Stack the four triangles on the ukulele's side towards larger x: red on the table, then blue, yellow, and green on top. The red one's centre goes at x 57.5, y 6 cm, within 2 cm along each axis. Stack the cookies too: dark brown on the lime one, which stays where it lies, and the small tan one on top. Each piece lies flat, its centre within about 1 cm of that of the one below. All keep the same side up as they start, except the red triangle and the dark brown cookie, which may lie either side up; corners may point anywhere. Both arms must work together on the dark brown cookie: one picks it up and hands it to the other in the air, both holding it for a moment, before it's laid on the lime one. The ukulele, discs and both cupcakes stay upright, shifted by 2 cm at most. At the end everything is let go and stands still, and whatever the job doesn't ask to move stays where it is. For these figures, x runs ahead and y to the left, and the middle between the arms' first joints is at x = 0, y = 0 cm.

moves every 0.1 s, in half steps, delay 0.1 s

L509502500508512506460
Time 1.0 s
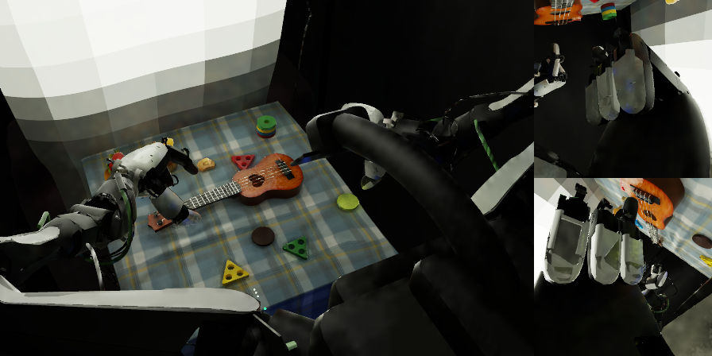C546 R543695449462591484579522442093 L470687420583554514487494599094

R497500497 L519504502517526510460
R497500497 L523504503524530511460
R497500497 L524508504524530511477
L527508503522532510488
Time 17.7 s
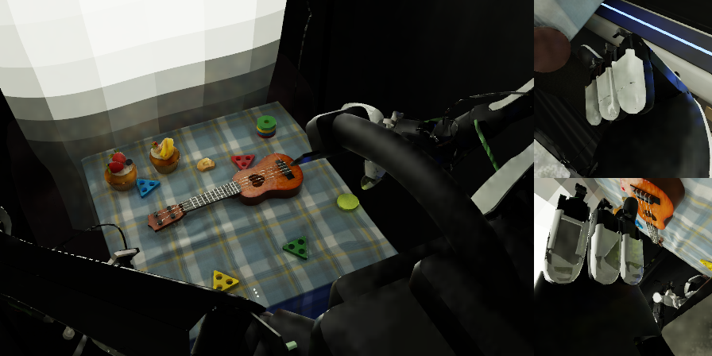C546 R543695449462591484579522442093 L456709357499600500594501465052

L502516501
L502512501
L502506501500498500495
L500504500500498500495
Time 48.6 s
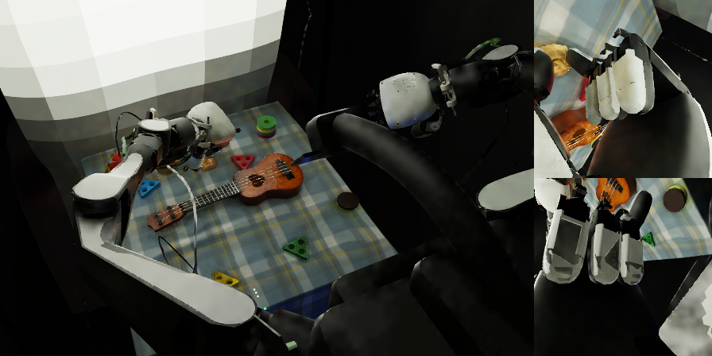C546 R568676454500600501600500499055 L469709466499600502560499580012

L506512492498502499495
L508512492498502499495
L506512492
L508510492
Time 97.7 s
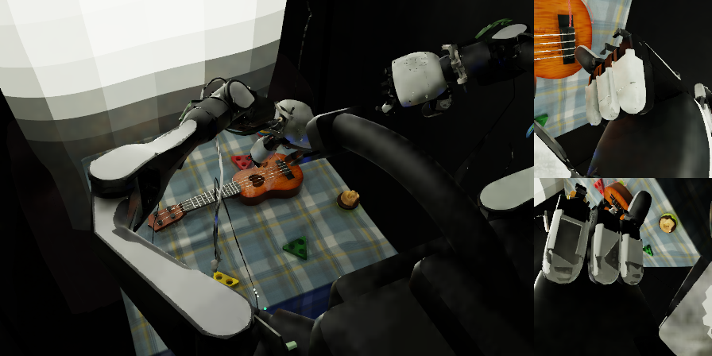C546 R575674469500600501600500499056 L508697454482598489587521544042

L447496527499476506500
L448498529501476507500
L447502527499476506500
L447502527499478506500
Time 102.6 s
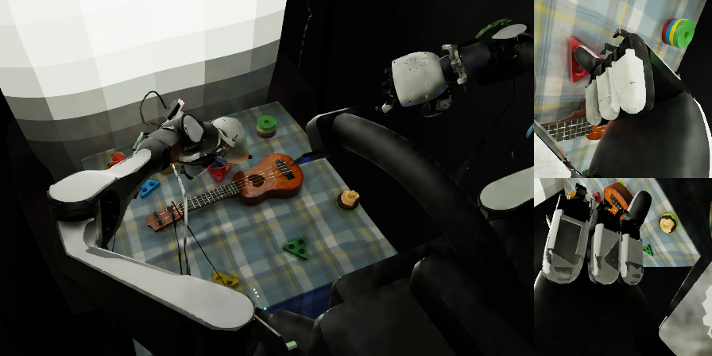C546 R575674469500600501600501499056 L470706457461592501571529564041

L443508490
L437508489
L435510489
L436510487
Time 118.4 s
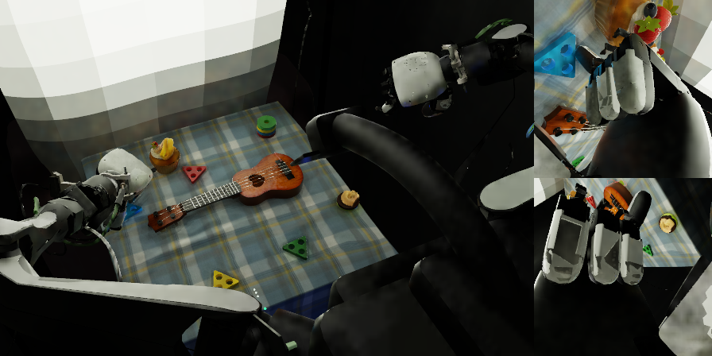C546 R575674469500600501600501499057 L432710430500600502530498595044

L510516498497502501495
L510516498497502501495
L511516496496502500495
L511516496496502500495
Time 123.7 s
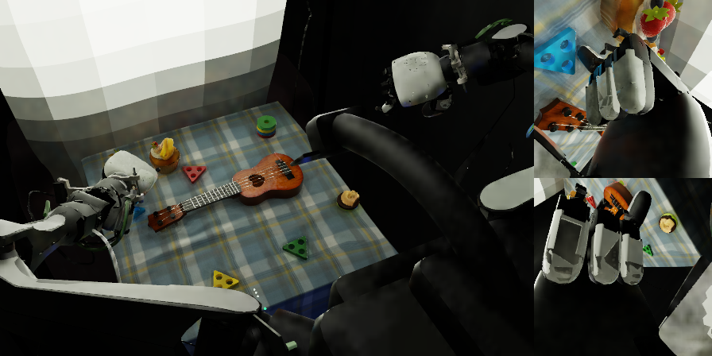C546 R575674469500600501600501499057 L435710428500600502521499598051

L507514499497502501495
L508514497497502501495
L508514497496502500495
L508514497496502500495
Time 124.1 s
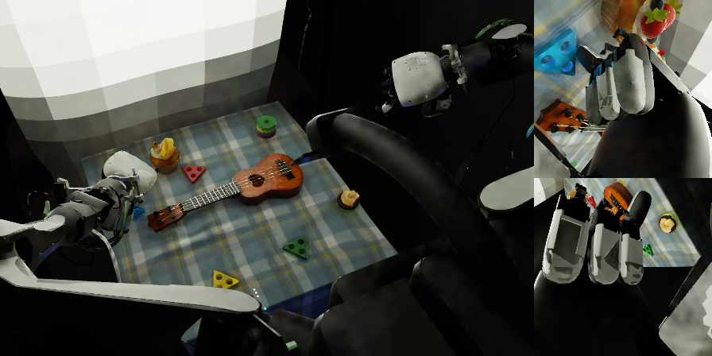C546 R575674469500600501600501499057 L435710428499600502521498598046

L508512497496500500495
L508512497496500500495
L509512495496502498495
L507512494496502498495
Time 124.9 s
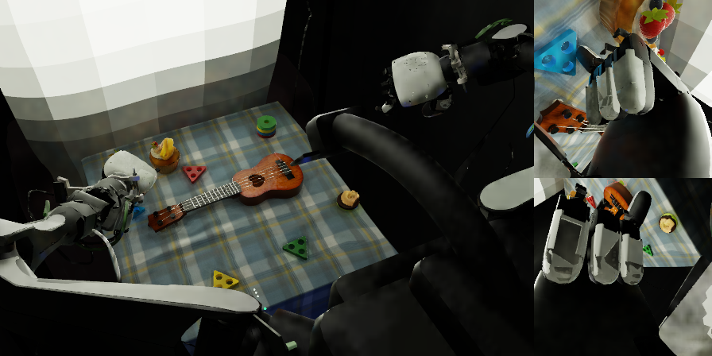C546 R575674469500600501600501499057 L435710428499600502522498598045

L507512494
L506512496
L506512496
L507512494
L509512495
L507512494
L507512494
L507512494
L507512494
L504506495
L503500497
L503494497
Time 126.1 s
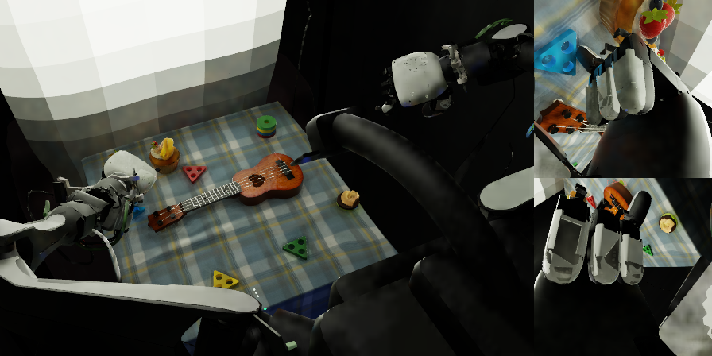C546 R575674469500600501600501499057 L435710428499600502522499598045

L501490498
L501486498
L500482500
L500486500
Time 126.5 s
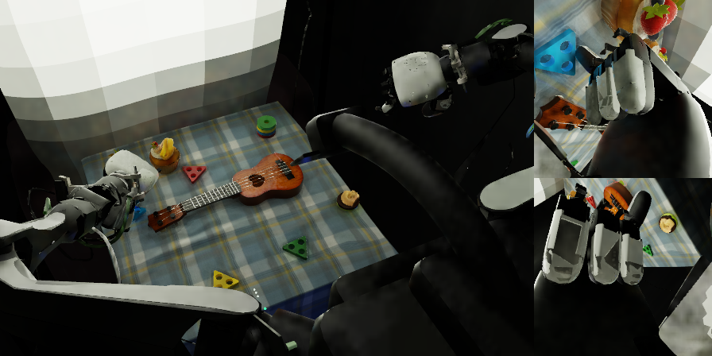C546 R575674469500600501600501499057 L436709428499600499522501597042

L497492501
L497494503502500501507
L497494503
L497496503
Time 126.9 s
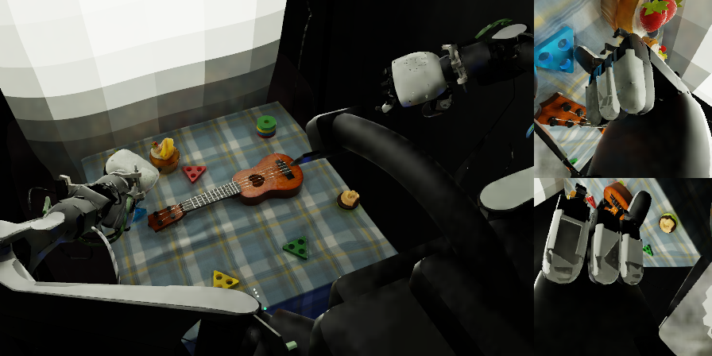C546 R575674469500600501600501499057 L436709427499600499522501597039

L498496504
L497494503502500501507
L499496502
L499496502
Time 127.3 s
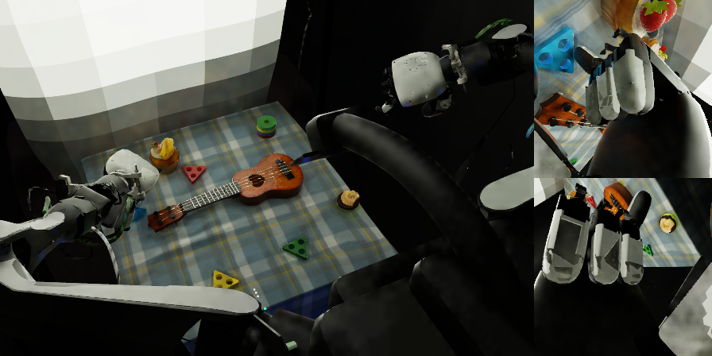C546 R575674469500600501600501499057 L436709427499600499522501597037

L499496502
L498494504503500499507
L497494503
L497496503
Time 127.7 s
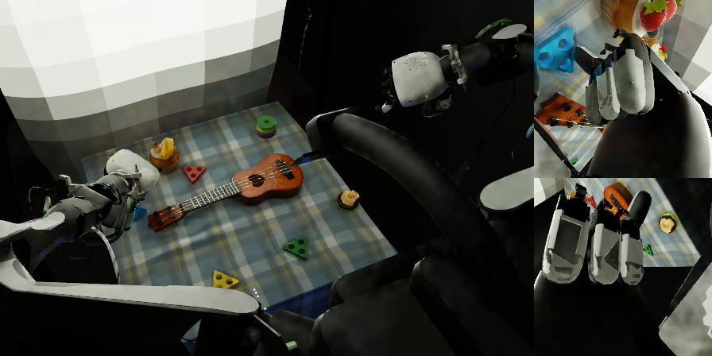C546 R575674469500600501600501499057 L436709427499600499523501597035

L497496503
L497494503500498500507
L497494503
L497496503
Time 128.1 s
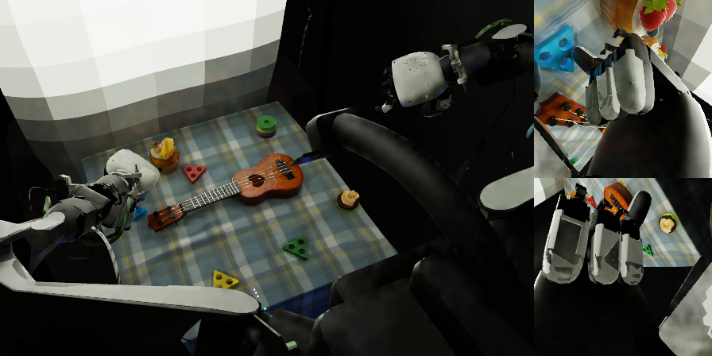C546 R575674469500600501600501499057 L436709427499600499522501597033

L498496504
L499496502502500501507
L499492502502500501527
L499488502502500501528
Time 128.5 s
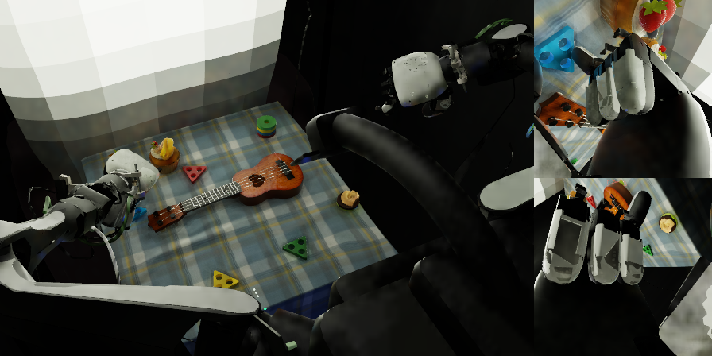C546 R575674469500600501600501499057 L436708427499600499522502598033

L500490504496498500519
L500492504490496502511
L498500505495498502500
L501506507
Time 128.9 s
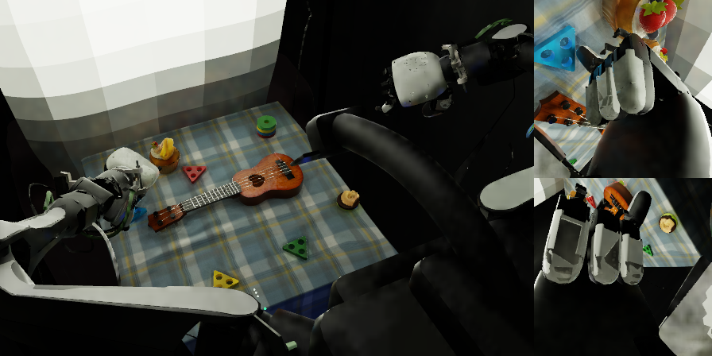C546 R575674469500600501600501499057 L436708427498600494521506598049

L500508504
L499510502500500500496
L498512504
L498508504
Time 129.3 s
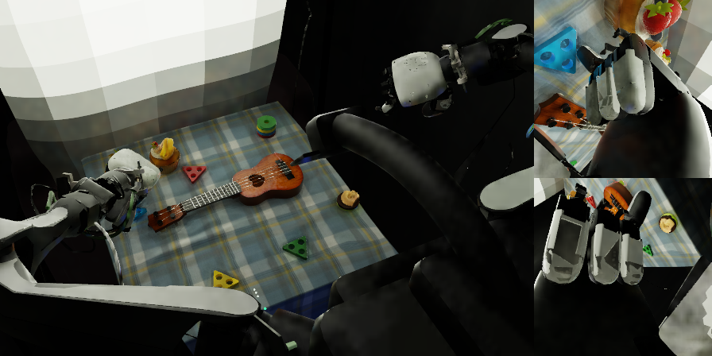C546 R575674469500600501600501499057 L436709427498600494521506598050

L501508503
L500512500
L502512501
L501510498
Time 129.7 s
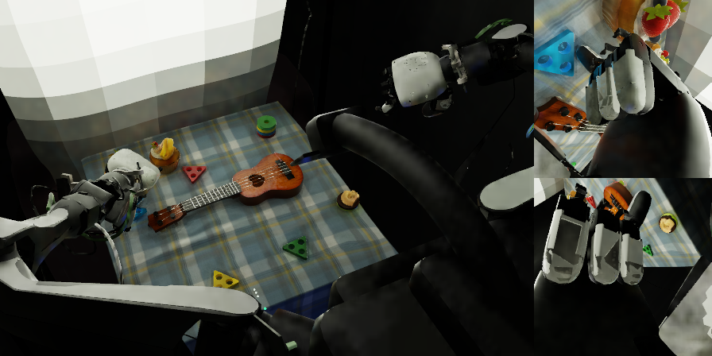C546 R575674469500600501600501499057 L436710428499600496521504598050

L502508496
L502508496
L503508497
L502510496
L502508496
L502508496
L502510496
L502510496
L502508496
L502508496
L502510496
L503496493500500500505
L503482488503500499505
L500488489
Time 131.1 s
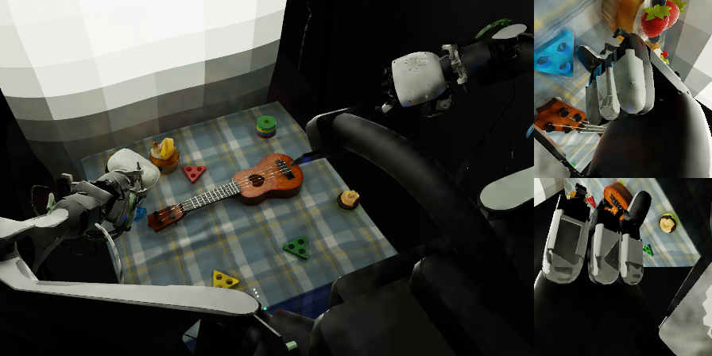C546 R575674469500600501600501499057 L436710428498600496521504598049

L498496495
L496504500
L496508500
L496510500
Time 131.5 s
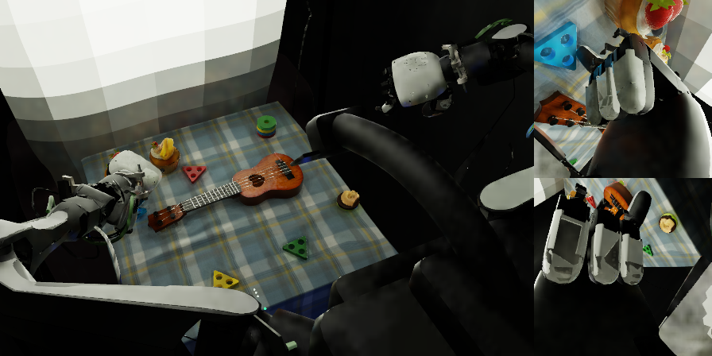C546 R575674469500600501600501499057 L437709427499600497521503598049

L496512500
L499508502
L500508500
L501508498
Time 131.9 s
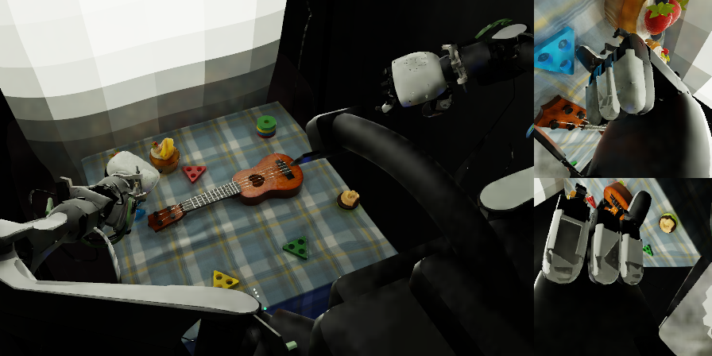C546 R575674469500600501600501499057 L436710427499600498521502598049

L501506498
L501506498
L501506498
L501506498
L501506498
L501508498
L501506498
L501506498
L501506498
L501506498
L502508496497502501495
L502510496497502501495
L501510498497500501495
L502510496498500499495
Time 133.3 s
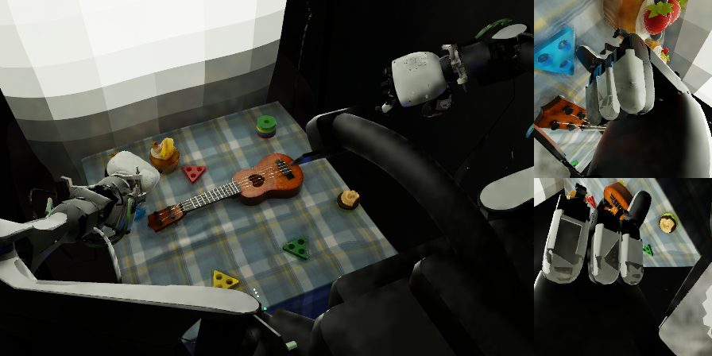C546 R575674469500600501600501499057 L436710428499600499522502598049

L502510496497500501495
L500508496497500501495
L502508495496500500495
L501508494497500501495
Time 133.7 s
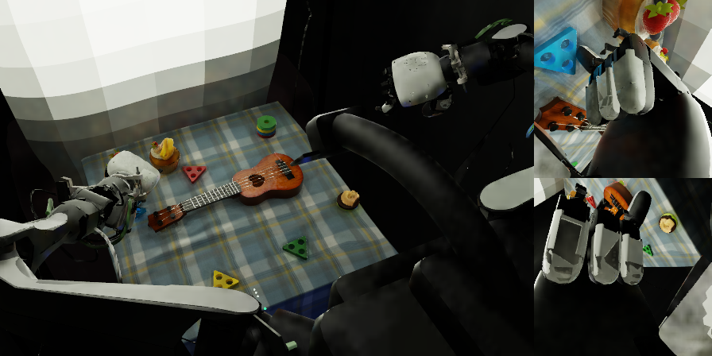C546 R575674469500600501600501499057 L436710428499600499522501598045

L501508494497500501495
L501508494496500500495
L500508496496500500495
L500508496496498500507
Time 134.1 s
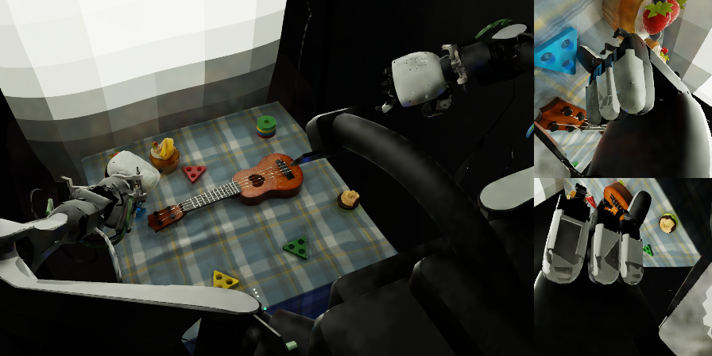C546 R575674469500600501600501499057 L436710428499600500522501598044

L501508494
L502508495
L501508494
L501508494
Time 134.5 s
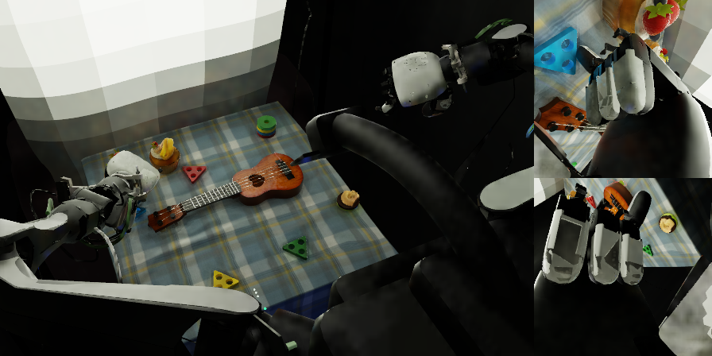C546 R575674469500600501600501499057 L436710428499600499521501598044

L500504496
L498498499
L497494501
L497488503
L497482503
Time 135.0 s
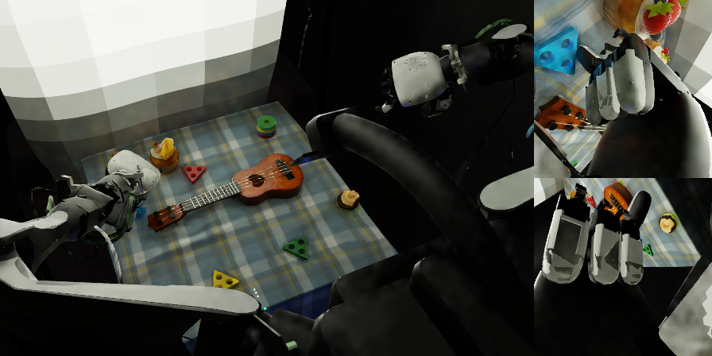C546 R575674469500600501600501499057 L436710428499600497521503598042

L495478502
L496484500
L495488502
L497494503502500501507
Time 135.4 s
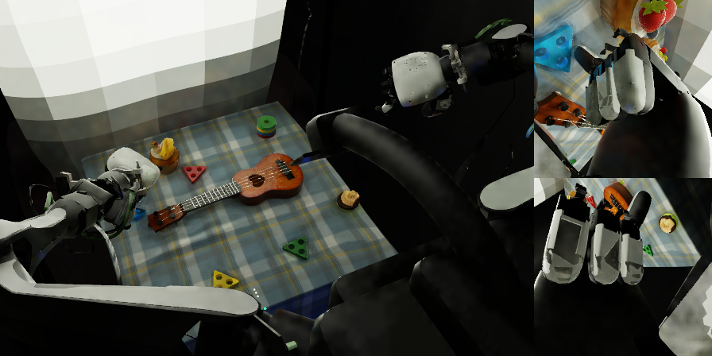C546 R575674469500600501600501499057 L436708428499600496521504598040

L497494503
L497494503
L498494504
L498494504503500499507
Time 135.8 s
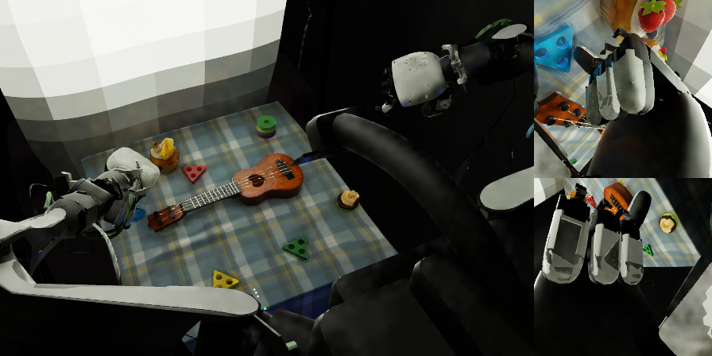C546 R575674469500600501600501499057 L436708428498600496521504598038

L497494501
L497496501
L497496503
L497496503502500501507
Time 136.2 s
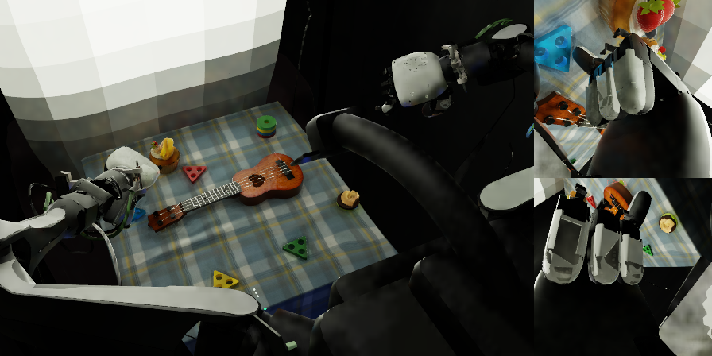C546 R575674469500600501600501499057 L436708428499600496522504598036

L498494504
L499496502
L499496502
L499496502501500498507
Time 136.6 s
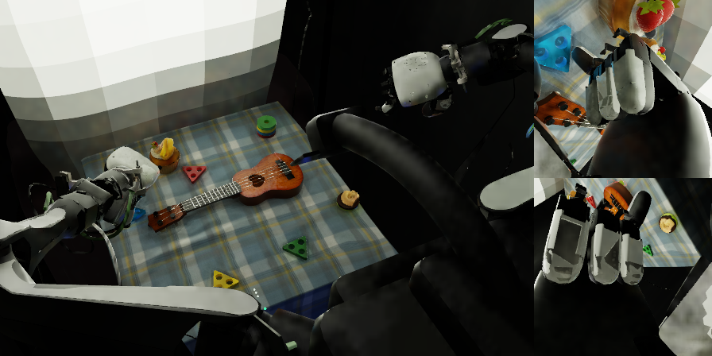C546 R575674469500600501600501499057 L436708428498600497522504598034

L498484504503500499514
L497470503502500501508
L495474502499500502500
L493482501497502503500
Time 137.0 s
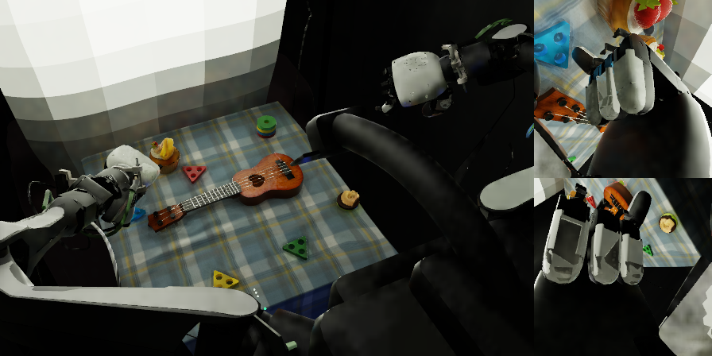C546 R575674469500600501600501499057 L436706427499600496522505597035

L492490499497504503500
L492490499497504503500
L492490499497504503500
L491490500497504503500
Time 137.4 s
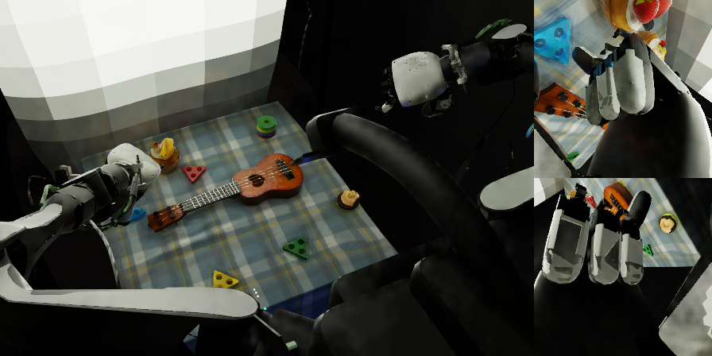C546 R575674469500600501600501499057 L436705426497600492525508597035

L491490500494506504500
L492490499494508504500
L491488496491510505500
L491488491487512505500
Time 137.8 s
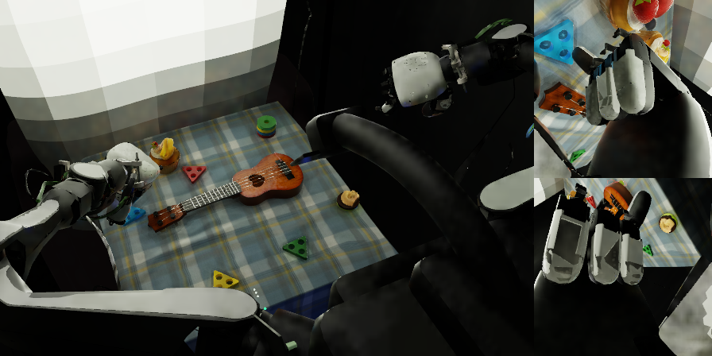C546 R575674469500600501600501499057 L435704425494599487528514595035

L489488491482516507500
L489486491480518506500
L491488491482516505500
L497490492484514506500
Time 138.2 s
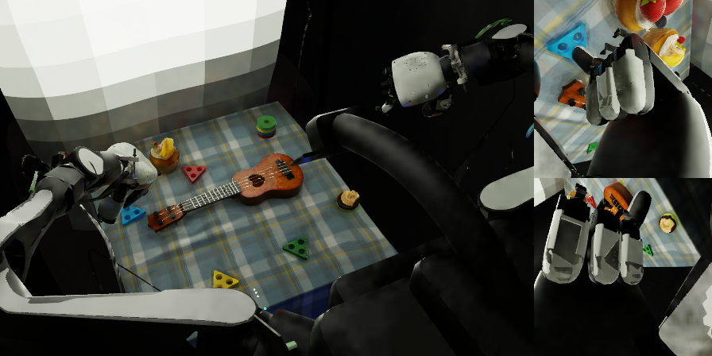C546 R575674469500600501600501499057 L433702423487596476537527589035

L495490491484514506500
L497490492482514505500
L497492492485512504500
L499494497493506501500
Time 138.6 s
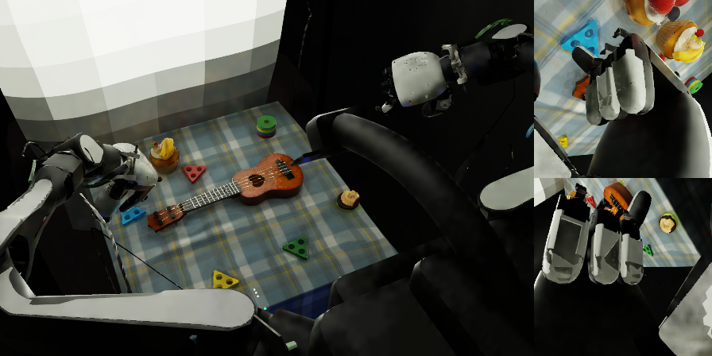C546 R575674469500600501600501499057 L432701420480592467543539581035

hold
hold
hold
hold
hold
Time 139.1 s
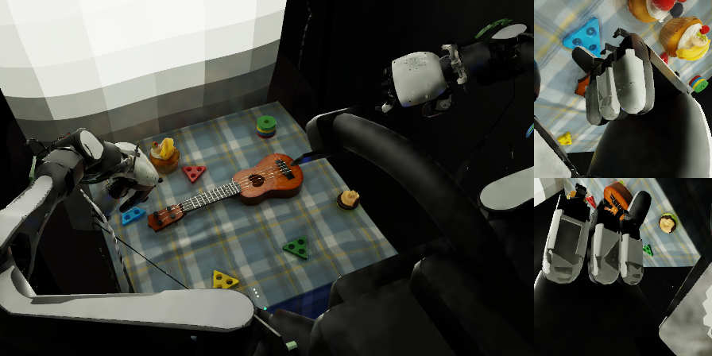C546 R575674469500600501600501499057 L432701420480592465545540580035

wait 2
L501512503
L502524505
L503526503
L502524501
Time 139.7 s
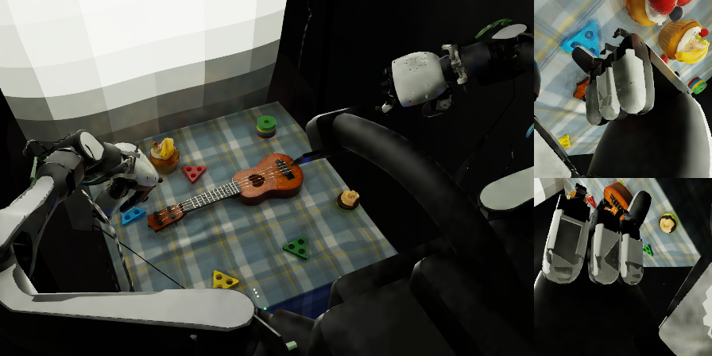C546 R575674469500600501600501499057 L432702421480592466544540580035

L502520501
L500520500
L501516498
L501514498
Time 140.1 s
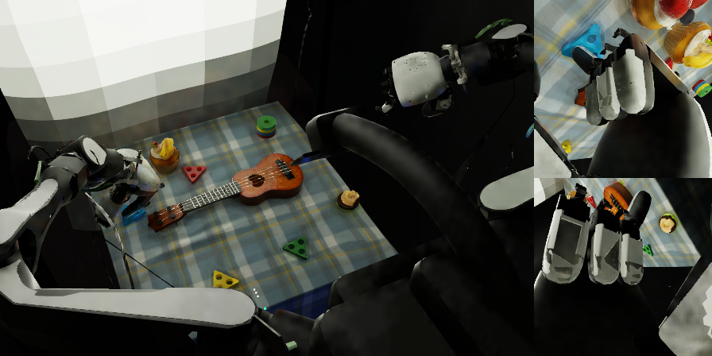C546 R575674469500600501600501499057 L432706421480592465545540580035

L496508498497504501500
L492508494497510501500
L486506492497512501500
L480506487497512501500
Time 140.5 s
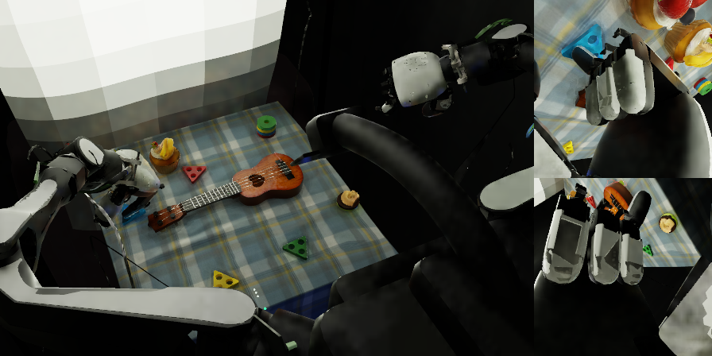C546 R575674469500600501600501499057 L432706422479592467548539579035

L473506482497514501500
L470508480495516502500
L466508478495516502500
L464506477497516503500
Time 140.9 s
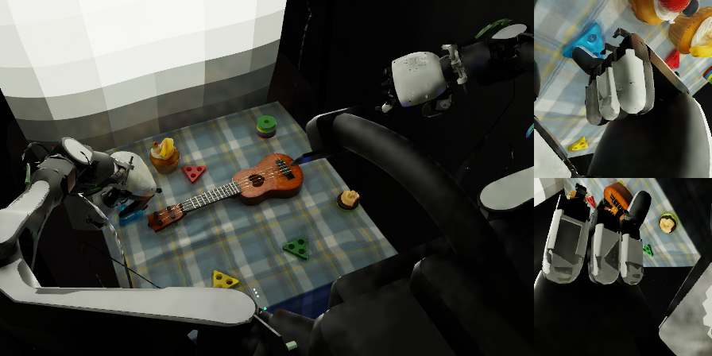C546 R575674469500600501600501499057 L429706421476592470557538573035

L464508477497514503500
L464506477494514504500
L464506477494516504500
L467506481497516503500
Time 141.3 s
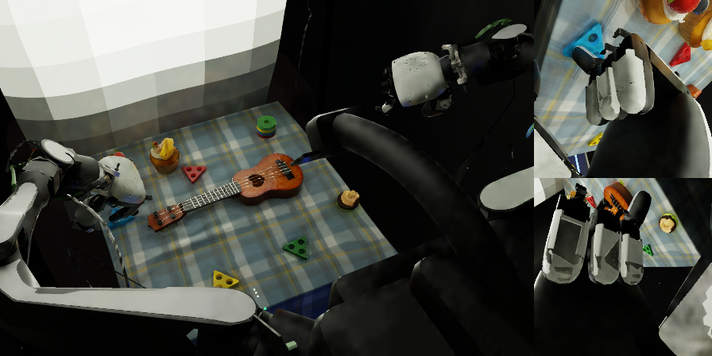C546 R575674469500600501600501499057 L424706419472592473564539566035

L480498487497508501500
L491490490
L500480496
L500474500
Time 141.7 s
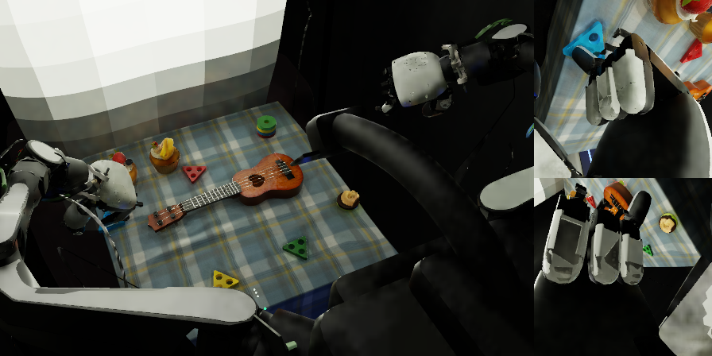C546 R575674469500600501600501499057 L421706417469591472567541562035

L506476505510494493521
L509484509517488486521
L508496508521484483517
L503508503518484484511
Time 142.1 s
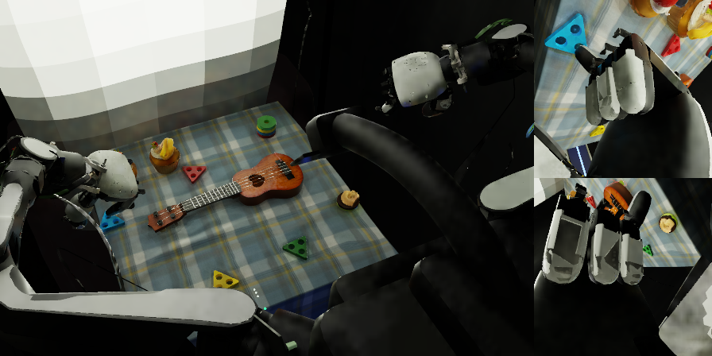C546 R575674469500600501600501499057 L424701419478595479567530568047

L497512497508490492507
L500512496507492494506
L505510502511490490505
L506512501509490489500
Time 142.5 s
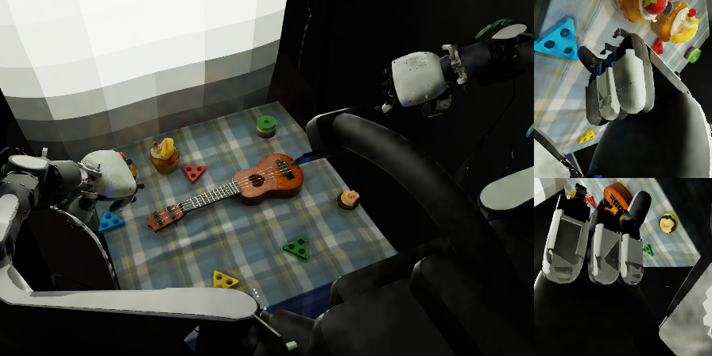C546 R575674469500600501600501499057 L425702421487598488564517575052

L503514499509490491500
L505512502511490490500
L506514501509490489500
L504512495504494495500
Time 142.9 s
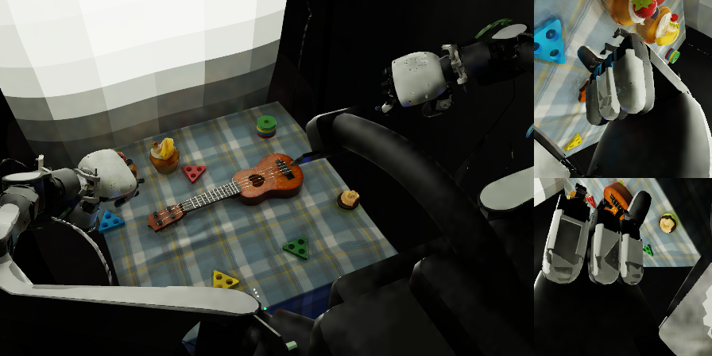C546 R575674469500600501600501499057 L426704423496600497559505580052

L501508494
L502504495
hold
hold
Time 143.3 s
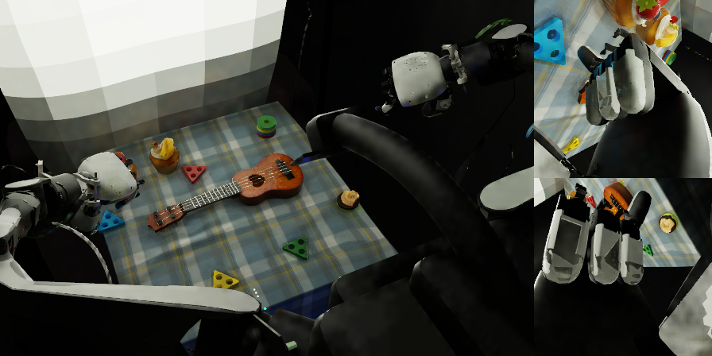C546 R575674469500600501600501499057 L426705422498600498558503581052

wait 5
L499512497508498492500
L498520495514494489500
L496524485508496492500
L498526486
L504522495
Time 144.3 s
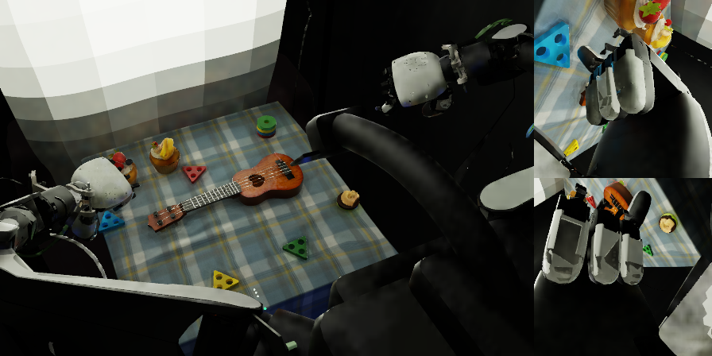C546 R575674469500600501600501499057 L425707421502600505555495583052

L504520500
L504518502498500499496
L502518501
L502512501
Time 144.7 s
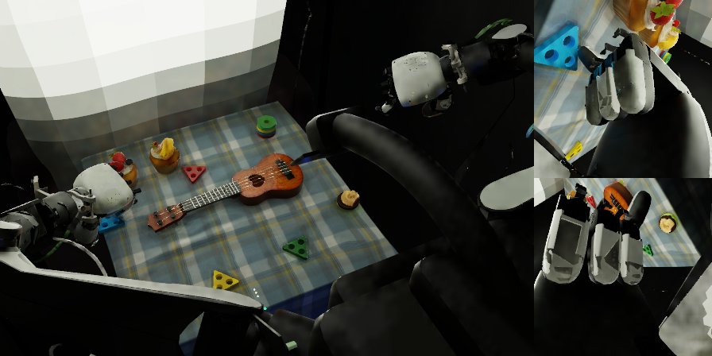C546 R575674469500600501600501499057 L426710421503600505555495583052

L503512499
L502512501
L502512501
L504510500
